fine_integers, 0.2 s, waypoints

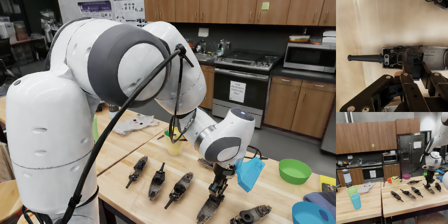R 457 -121 62, 2 18 -98, -99 11 0, 20. Camera -125 -305 676, 76 48 -43, 52 -85 -4
45675,-12073,6182,-19983,22420,1782,2027

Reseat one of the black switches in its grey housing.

45638,-11960,6071,-19986,22429,1778,5
